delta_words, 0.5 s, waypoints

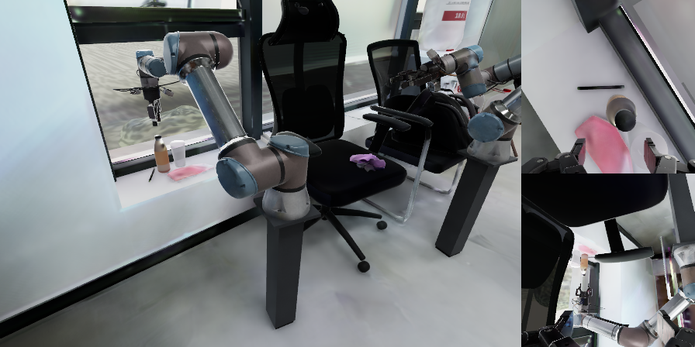R 545 233 1187, -94 34 -5, 6 0 -100, 88. L -500 443 1333, 1 100 0, -9 0 100, 65. Camera 1095, 0 48 88, 100 0 0

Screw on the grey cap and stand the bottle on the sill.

R right 0 tipaway 0 L right 24 up 38 near 26 tipaway 0 open 1
